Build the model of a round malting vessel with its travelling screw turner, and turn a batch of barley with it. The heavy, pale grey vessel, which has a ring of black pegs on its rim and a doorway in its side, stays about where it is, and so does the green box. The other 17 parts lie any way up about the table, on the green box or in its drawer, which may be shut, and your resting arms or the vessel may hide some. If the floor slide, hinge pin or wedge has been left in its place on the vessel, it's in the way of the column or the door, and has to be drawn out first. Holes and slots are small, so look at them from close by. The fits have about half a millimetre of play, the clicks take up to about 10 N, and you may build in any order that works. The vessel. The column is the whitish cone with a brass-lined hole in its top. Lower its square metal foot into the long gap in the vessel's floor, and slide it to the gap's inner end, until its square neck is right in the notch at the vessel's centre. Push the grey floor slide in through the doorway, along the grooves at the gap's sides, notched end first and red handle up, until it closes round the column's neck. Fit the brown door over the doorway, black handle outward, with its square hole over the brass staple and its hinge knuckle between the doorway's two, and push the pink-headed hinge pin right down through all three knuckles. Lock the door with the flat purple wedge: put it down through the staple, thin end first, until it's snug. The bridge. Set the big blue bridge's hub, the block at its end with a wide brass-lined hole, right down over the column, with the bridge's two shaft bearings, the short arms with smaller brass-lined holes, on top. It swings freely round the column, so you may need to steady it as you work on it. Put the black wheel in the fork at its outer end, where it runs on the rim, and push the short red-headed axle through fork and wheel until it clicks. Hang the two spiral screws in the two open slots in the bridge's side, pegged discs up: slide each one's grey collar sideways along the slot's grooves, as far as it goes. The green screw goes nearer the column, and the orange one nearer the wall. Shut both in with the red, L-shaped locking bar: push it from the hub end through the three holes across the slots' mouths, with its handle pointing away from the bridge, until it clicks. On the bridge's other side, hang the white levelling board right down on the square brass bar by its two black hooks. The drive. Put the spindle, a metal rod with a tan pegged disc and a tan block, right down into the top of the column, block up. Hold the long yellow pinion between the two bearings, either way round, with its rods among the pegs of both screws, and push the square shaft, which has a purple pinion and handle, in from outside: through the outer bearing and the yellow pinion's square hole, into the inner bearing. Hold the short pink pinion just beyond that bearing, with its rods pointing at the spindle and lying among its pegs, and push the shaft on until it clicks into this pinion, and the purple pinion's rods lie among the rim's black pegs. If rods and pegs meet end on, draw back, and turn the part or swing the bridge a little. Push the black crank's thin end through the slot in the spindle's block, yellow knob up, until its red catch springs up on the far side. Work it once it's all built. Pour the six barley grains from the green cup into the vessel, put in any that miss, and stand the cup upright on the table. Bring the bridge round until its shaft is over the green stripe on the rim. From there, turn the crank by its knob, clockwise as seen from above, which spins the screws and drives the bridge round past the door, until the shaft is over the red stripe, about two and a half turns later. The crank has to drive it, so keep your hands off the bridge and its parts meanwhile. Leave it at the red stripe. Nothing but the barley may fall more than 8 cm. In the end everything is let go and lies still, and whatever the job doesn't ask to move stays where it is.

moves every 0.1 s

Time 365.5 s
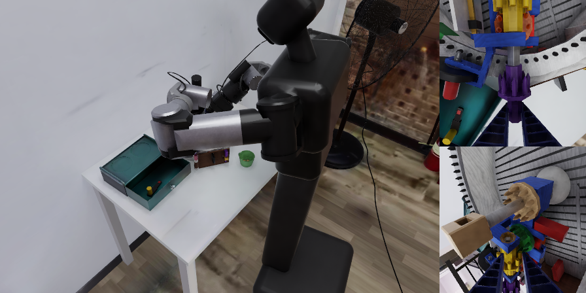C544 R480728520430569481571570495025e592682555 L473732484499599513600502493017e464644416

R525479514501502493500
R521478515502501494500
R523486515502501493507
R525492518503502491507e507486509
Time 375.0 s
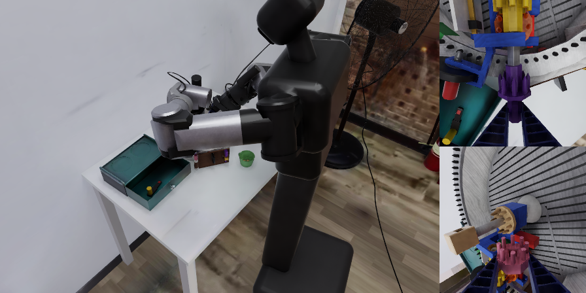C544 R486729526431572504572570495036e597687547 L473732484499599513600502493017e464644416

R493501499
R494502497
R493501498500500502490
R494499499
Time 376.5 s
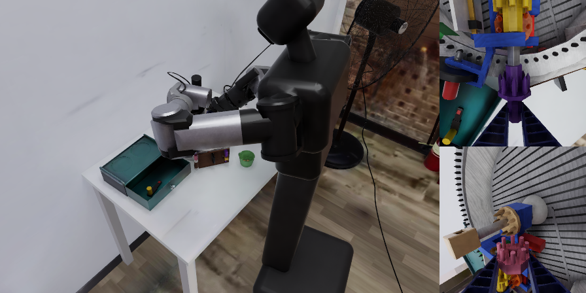C544 R483731526429570505570572494036e596689545 L473732484499599513600502493017e464644416

L498500500
hold
hold
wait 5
R498499499
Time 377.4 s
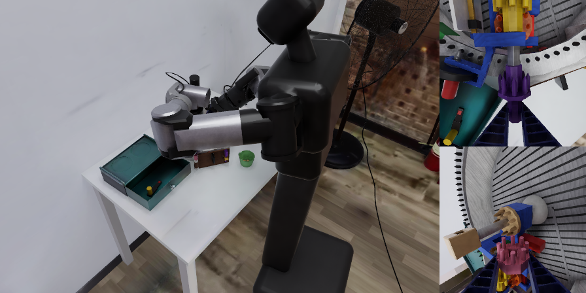C544 R483730526428570505569572495036e596689545 L472732484500599513600501492017e464644416

R496498498500499499490
R496499498
R498500499
R500502499
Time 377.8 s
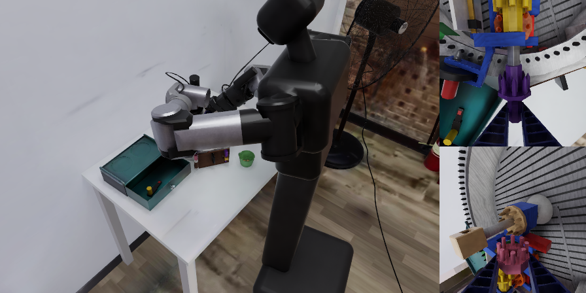C544 R481730526429570505570571495036e594689546 L472732484500599513600501492017e464644416

R501502499
R501501499
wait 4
R496501500
R492501500
R490500500
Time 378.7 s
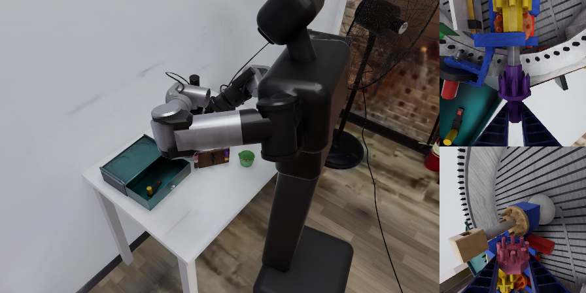C544 R480730526429570505570571495036e592689546 L472732484500599513600501492017e464644416

R491500500
R491500501
R491501501
R494501500
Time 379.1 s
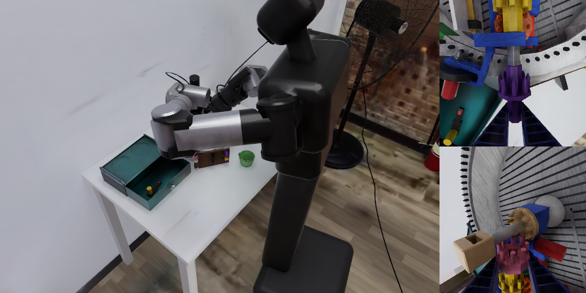C544 R476730526429570505570571495036e588690546 L472732484500599513600501492017e464644416

R495500500
R495500501
R494500501
R495501500
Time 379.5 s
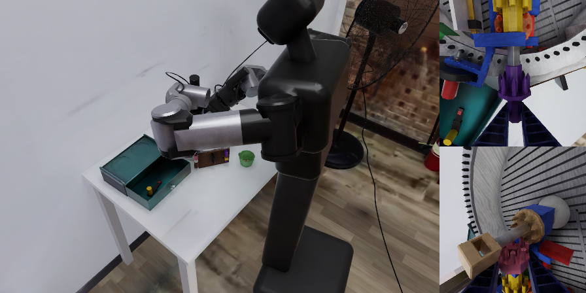C544 R474730526429570505570571495036e587690546 L472732484500599513600501492017e464644416

R498502499
R500504499
R500503500
R501502500
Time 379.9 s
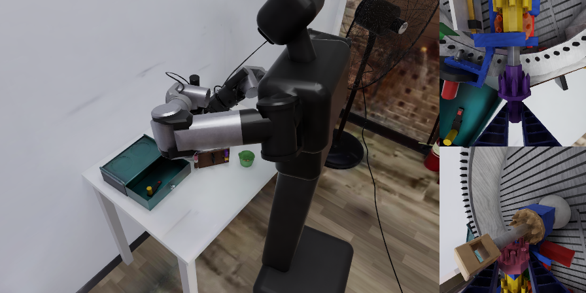C544 R474731526429570505570571495036e586690545 L472732484500599513600501492017e464644416

hold
hold
L500500503
L500500505
L500499506
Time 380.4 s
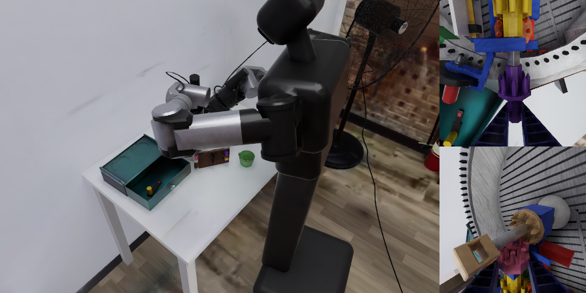C544 R474731526429570505570571495036e586690545 L472732485500599513600501492017e464645417

L500499506
L500499505
L500499505
L500499505
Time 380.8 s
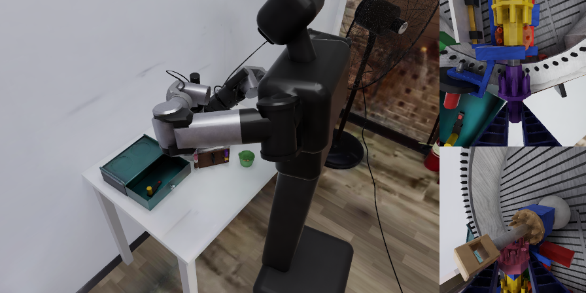C544 R474731526429570505570571495036e586690545 L473732487500599513600501492017e464645419

L500499506
L500499506
L500500505
L500500503
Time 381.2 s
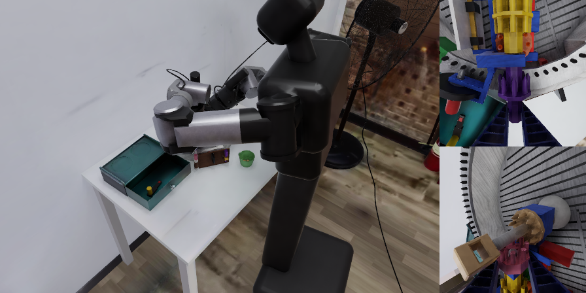C544 R474731526429570505570571495036e586690545 L473732489500599513600501492017e464645421

L500499502
L500499502
L500499502
L500499502
L500499502
L500499502
L500499502
L500499502
L501499502
L501499502
L500499502
L500499502
L500499500
L500499497
L500499498
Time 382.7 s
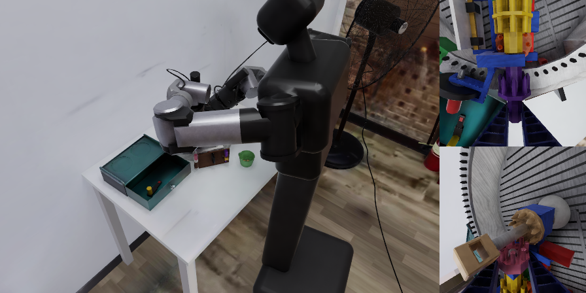C544 R474731526429570505570571495036e586690545 L473732489500599513600501492017e464645420

hold
L500501498
L500501498
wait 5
R500500501500499500514 L500500499500500501514
R500500501500499500509 L500500499500500501509
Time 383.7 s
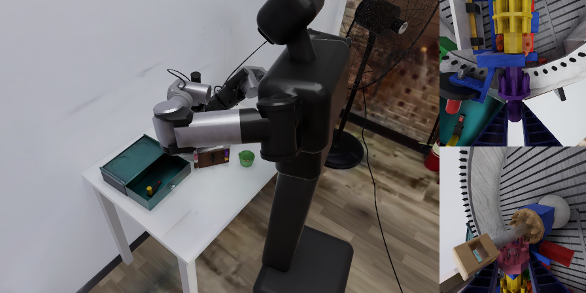C544 R474731525429570504570571495037e587690545 L473732489500599513600502492018e464645420

R499500502500500500507 L500500499500500500506
R499499503
R499499502
R499499502
R499499501
